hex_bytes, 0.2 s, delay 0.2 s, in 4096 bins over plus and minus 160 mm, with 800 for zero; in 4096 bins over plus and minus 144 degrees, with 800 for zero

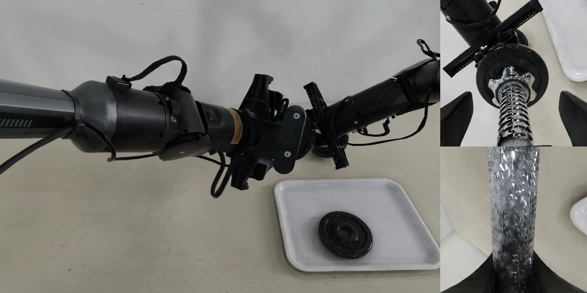R 134 378 447, -75 63 18, 28 55 -78, 22. L 82 309 374, 59 56 58, -22 81 -55, 81. Camera 487, -1 66 75, 100 2 0

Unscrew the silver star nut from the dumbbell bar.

8097FE801800800800FFF7FC7FA80D8067FEADC331
